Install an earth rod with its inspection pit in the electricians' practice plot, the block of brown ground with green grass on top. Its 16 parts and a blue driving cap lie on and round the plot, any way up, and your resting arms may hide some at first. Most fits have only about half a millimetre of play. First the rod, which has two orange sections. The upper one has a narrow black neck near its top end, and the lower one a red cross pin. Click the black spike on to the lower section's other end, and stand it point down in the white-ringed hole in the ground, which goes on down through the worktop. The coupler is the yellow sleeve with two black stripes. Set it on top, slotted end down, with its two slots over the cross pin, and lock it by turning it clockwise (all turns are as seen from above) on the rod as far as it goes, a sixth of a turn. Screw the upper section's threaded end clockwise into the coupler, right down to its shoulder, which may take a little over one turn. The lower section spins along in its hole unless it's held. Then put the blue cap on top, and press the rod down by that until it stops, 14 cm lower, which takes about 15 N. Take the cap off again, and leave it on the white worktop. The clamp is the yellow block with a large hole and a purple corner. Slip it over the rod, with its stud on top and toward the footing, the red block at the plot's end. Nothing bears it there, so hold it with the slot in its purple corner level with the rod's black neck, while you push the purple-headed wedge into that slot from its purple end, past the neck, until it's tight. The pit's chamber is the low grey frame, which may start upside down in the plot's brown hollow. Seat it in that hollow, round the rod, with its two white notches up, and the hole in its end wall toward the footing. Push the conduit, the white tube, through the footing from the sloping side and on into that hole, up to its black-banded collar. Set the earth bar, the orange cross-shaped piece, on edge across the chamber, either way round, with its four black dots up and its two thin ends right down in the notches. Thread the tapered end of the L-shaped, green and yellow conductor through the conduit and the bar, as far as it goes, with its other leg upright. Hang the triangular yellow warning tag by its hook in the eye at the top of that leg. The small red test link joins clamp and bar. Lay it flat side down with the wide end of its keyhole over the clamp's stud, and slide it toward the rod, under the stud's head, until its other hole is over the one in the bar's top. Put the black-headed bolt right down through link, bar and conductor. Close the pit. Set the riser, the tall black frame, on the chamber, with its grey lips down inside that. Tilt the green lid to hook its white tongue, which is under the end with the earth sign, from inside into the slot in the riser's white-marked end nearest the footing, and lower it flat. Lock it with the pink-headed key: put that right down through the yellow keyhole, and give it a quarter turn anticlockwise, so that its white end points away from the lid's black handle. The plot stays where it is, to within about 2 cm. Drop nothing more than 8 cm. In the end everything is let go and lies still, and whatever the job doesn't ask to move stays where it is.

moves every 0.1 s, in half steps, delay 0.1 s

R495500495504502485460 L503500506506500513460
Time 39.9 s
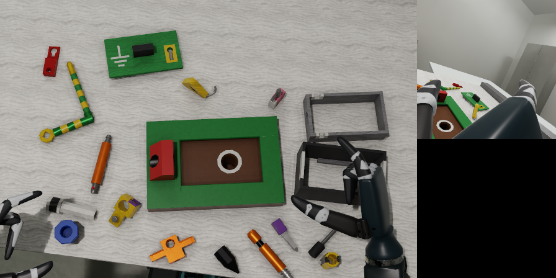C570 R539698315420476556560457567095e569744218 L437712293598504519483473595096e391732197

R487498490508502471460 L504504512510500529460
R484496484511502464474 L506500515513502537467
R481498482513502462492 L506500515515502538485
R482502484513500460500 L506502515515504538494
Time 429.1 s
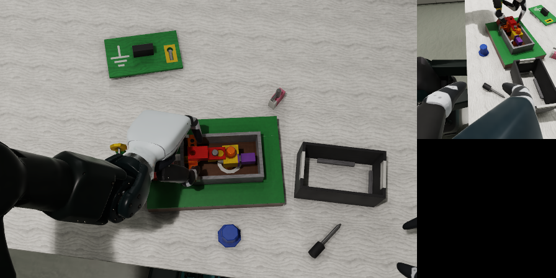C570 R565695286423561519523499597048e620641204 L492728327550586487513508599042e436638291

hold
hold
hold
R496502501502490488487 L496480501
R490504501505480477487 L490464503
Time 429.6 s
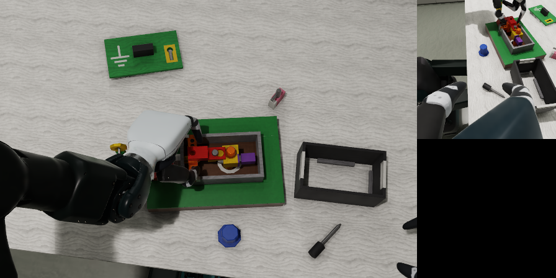C570 R565695286424562518522498597047e620641205 L493728327549586487513508599043e436637290

R486504502504476473495 L488444504
R485504506504474471500 L486434504
R487506506504476473500 L488424502505500493500
R487506506503480475500 L490420499509500489500
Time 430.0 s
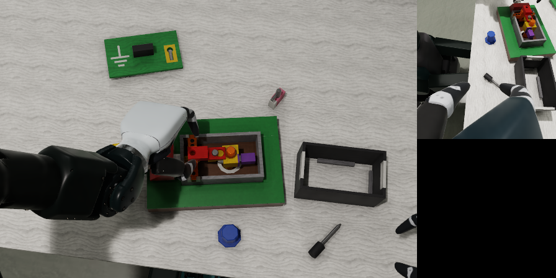C570 R563697285434574510506493600039e619639208 L491718327550586487513507599043e433630287

R488506504501484480500 L490430497507498489500
R488506504503480477500e492490527 L483438496499496480500
R488510502502476473500e490490532 L479442491494494469500
R484514502502476471500 L464452489489490465500
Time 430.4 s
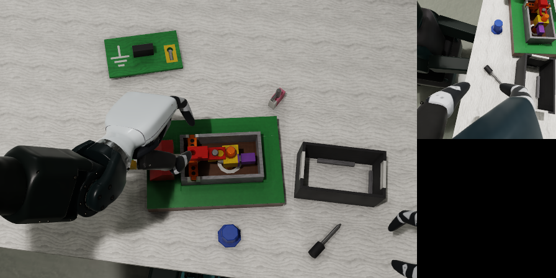C570 R561698286445584504491489599039e617636214 L489705327560580489512504599043e424623282

R486520500500476470500 L460462485487490463500
R484516500502474471500 L457470482487490463500e398532475
R482516500502472471500 L453476480485490464500e398540473
R482516500504472471500 L446476477487492463500
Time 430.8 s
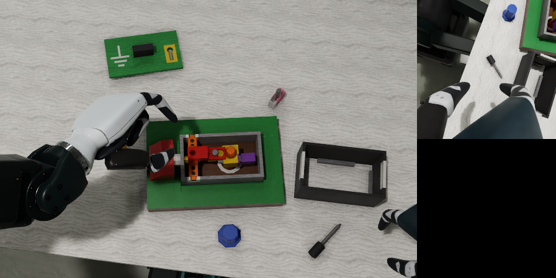C570 R559701287462593499474490596039e614633220 L483697324578562489507509599043e407625277

R480518499504474469500 L442472474491492463500
R482518498502478473500 L433472471494492469500
R484516498503478475500 L431472469498492472500
R488514500501482480500 L436474472501494478500e417536439
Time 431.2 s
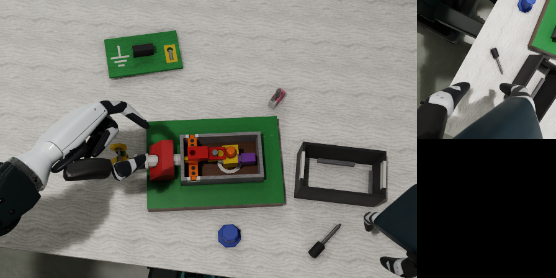C570 R556705287481598498457493590039e610629227 L473690319591541490506512599043e390631269

R488514498502482482500 L435480470502494486500e422534434
R490516499503482479500 L431480469505494491500
R490518497503482479500 L429480467507494493500
R492510497502490488500 L455488480503496496500
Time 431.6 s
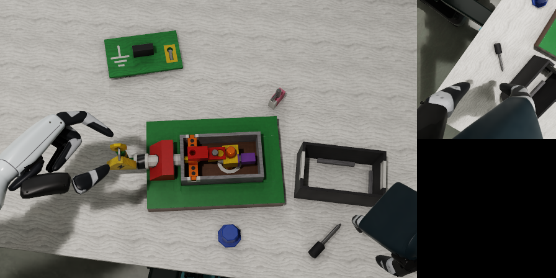C570 R554708287494600500446497584039e606627233 L462685314595532494503509600043e377636257

R490512497502490488500 L453494478504494503500
R492516499504486483500 L445492469508494511500
R488520498504482481500 L429486465510492513500e451520404
R492514497500488488500 L455486478507496507500e467518434
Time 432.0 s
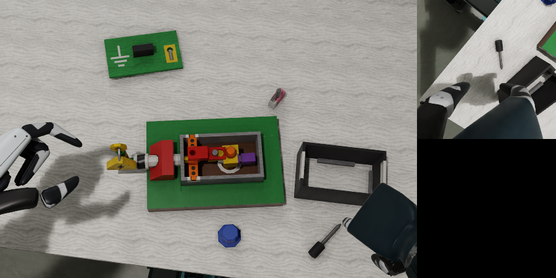C570 R553710287503600503439499579039e603626237 L451683309594535499500505600043e369637245

R490520497502486486500 L453490480508494513500
R488528498507480479500 L443502469506494527500
R487526494504484481500e482512535 L450494476505494522500
R481534492506484481500e482524545 L459496481503496522500
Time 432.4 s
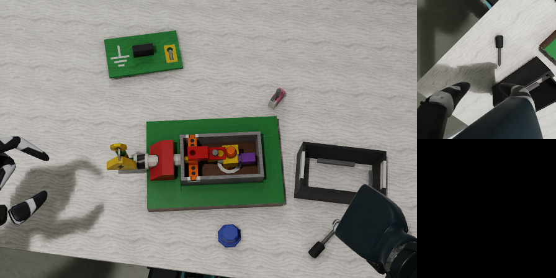C570 R551713288514599509431503572039e599626243 L441683304588546504495501600043e364640232

R478544499511480478500 L459512479500498532500
R470566490511480480500 L465532482494496517500
R466588486510488487500 L479548491487494496500
R479594477503498494500 L487552494487496492500
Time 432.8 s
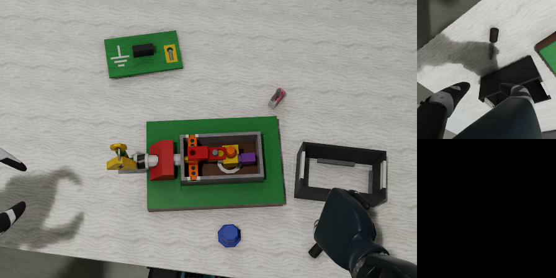C570 R547717291527593526422505563039e600640251 L434686301582557505493502600043e361643225

R481602476502506498500 L489552495485494492500
R476598473497508504500 L494542497487494490500
R478592469491510507500 L496538497487496490500
R481570476495508505500e490612499 L496532499489496491500
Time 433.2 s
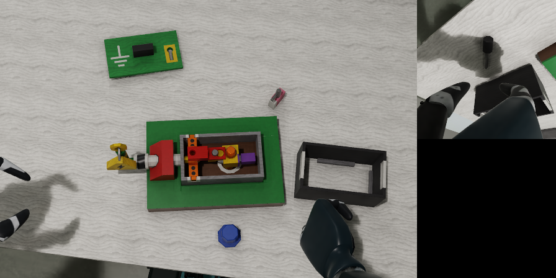C570 R545729291531590531424503565039e603669256 L434694300586551503491510599043e362642227

R486544484494504503500 L496520501493498495500
R492536485494500501500 L496512499
R499528494e502546486 L498506498
R502522500e504548483 L498506498
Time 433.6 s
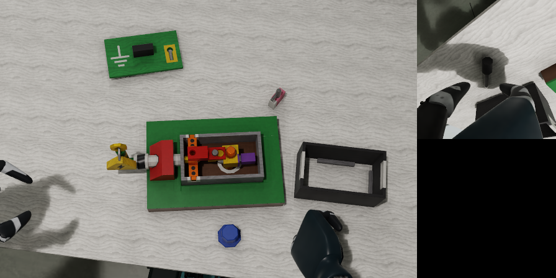C570 R543736289530591530426502567039e602682256 L433696300587548502490514599043e362642228

R501528494 L498504498
R503528494
R502522498
R502520500e502534484
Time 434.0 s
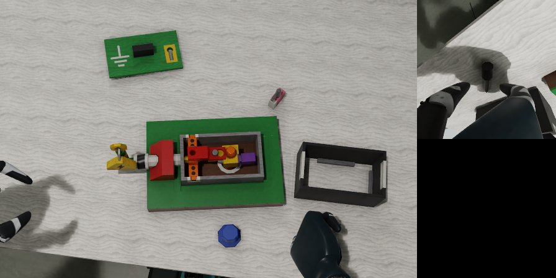C570 R543740289530591529426503567039e602688253 L433697300587548502490514598043e362642228

R500514500e502534484
R499512494
R501510494
hold
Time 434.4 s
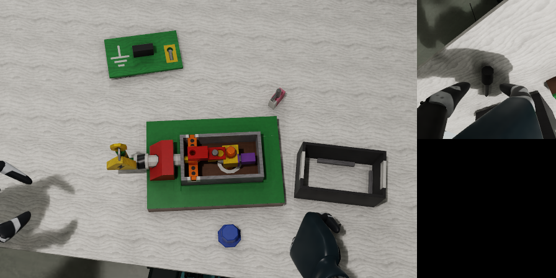C570 R543742289530591529426503567039e602692252 L433697300587548502490515598043e362642228

hold
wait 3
R500508498500498500500
R499516496500496500500
R499514496
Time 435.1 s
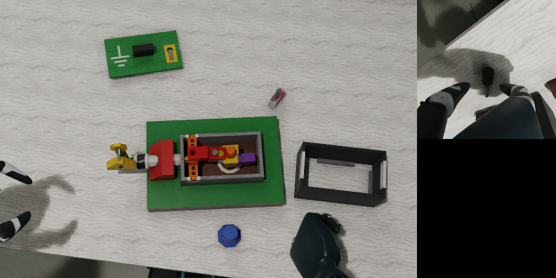C570 R543743289530591530425503567039e602693251 L433697300587548502490515598043e362642228

R502516498
R500514500e502524484
R502518500e502526482
R501518496
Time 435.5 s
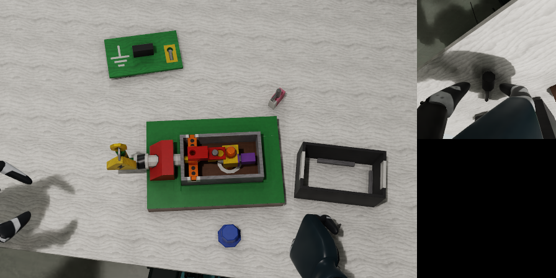C570 R544745289530590530425503566039e602695250 L433697300587548502490515598043e362642228

R501518496
R498516498
R498512500
R496506499
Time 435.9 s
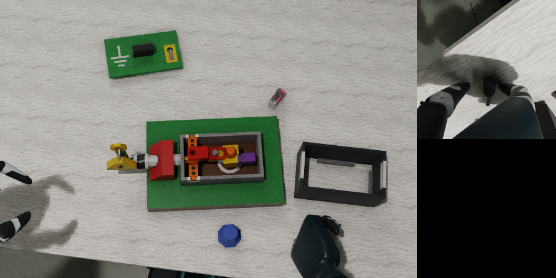C570 R544748289531591530425503566039e603698248 L433697300587548502490515598043e362642228

R496502499
R496502499
R496502499
R496502499
R496502499
hold
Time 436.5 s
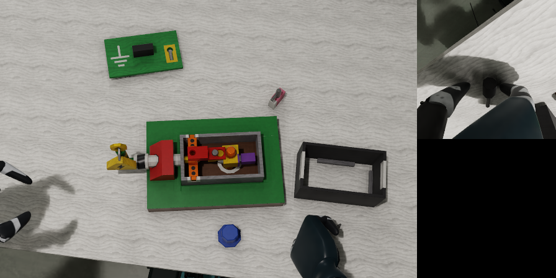C570 R544748289530591530425503566039e603698248 L433697300587548502490515598043e362642228

hold
R498502498498498500464
R498502498498498500464
R502498502500500500491
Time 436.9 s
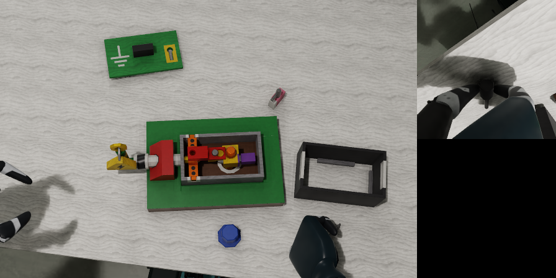C570 R544748289530591530425503566015e602698248 L433697300587548502490515598043e362642228

R502498502500502500490
R502500502500502500490
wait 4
R500480500
R500462500
R492448497503496504490
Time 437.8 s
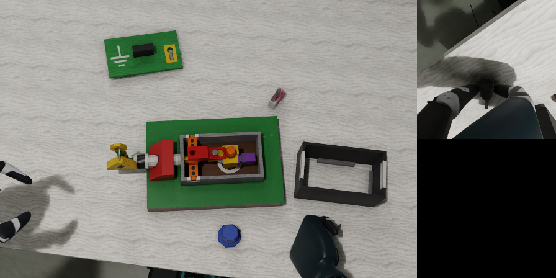C570 R544748288530591528425505566015e602697248 L433697300587548502490515598043e362642228

R480438499505492507490
R458428502502490518490
R436420507501488526490
R420410523502490532490
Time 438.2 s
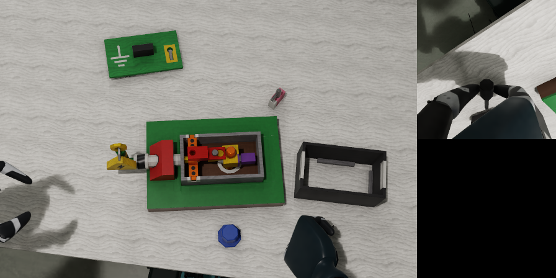C570 R538738287521594526422500562015e602692252 L433697300587548502490515598043e362642228

R413410530501492534490
R413416540497496537490
R417424545491500538490
R428438548486504534490
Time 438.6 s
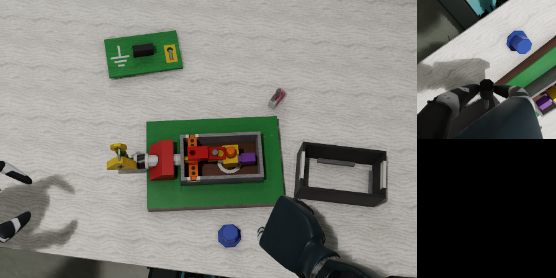C570 R522723291497598521422485560015e598686258 L433697300587548502490515598043e362642228

R434444547484506532490
R441454544482508533490
R445460542482508531490
R451468539480508529490
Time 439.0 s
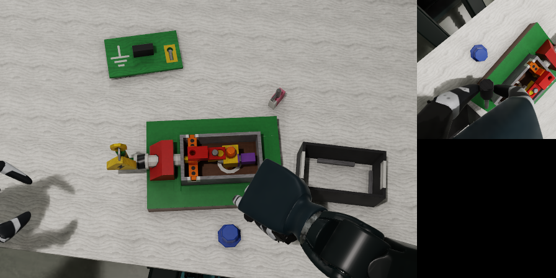C570 R511713299476597509430476567015e592685263 L433697300587548502490515598043e362642228

R451470539478508529490
R455472540478510529490
R457476540477510527490
R459478538475508528490
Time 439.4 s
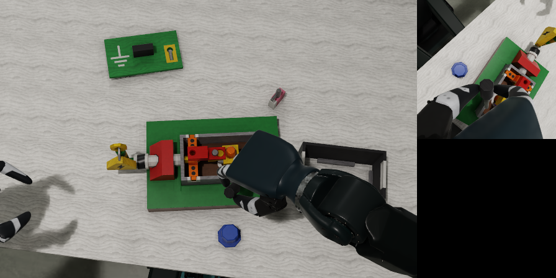C570 R503707307457590495440476576015e586688267 L433697300587548502490515598043e362642228

R459480538475508528490
R463482537475510528490
R463484537473510528490
R465486537473510528490
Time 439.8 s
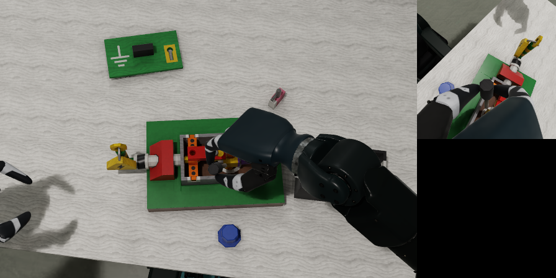C570 R496703314440579483450480585015e580690270 L433697300587548502490515598043e362642228

R465488539475510528490
R465490539475510526490
R467492539473510526490
R471500536475510522490
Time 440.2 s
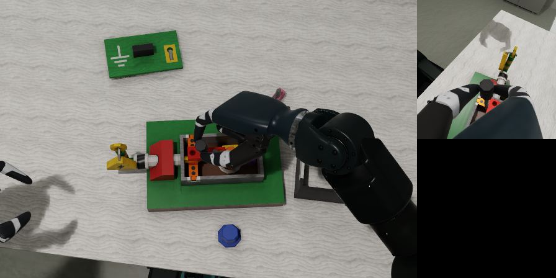C570 R491700322426562475460489591015e573693272 L433697300587548502490515598043e362642228

R476506531480508519490
R482504517489504512490
R489510506
R494516501
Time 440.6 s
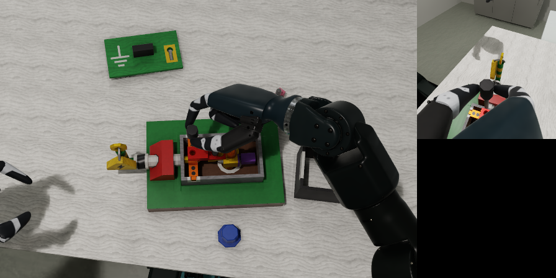C570 R488700327419551472465496594015e567695274 L433697300587548502490515598043e362642228

R498520502
R498520500
R498518500
R498518500e506502497
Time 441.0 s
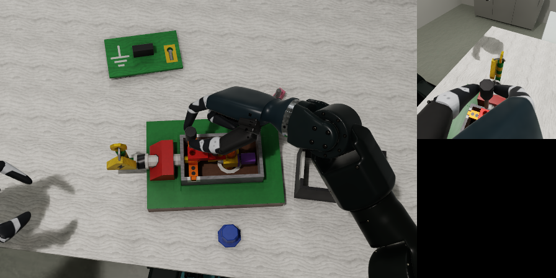C570 R487703327418550472465496594015e567696273 L433697300587548502490515598043e362642228

R500518502e506500497
R502514502
R503504504
hold
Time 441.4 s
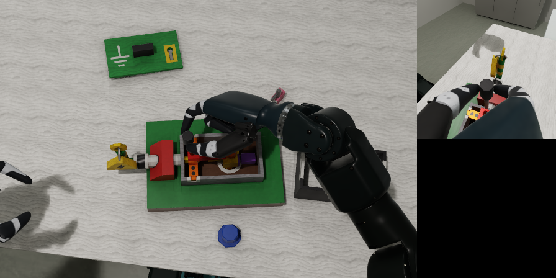C570 R486706327419551472465496593015e566697273 L433697300587548502490515598043e362642228

hold
hold
R504502501497500496490
R508504503495500495490
R508502503496500497490
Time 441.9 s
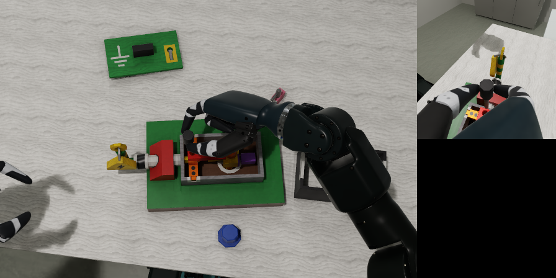C570 R487707328418551472465496594015e567697273 L433697300587548502490515598043e362642228

hold
hold
hold
hold
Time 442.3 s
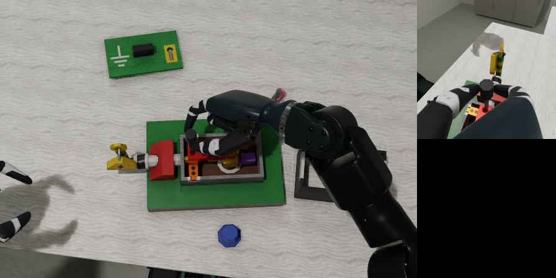C570 R487707328419551471466498594015e567696273 L433697300587548502490515598043e362642228

hold
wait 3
R500504500500500498490
R500508498
R500510498
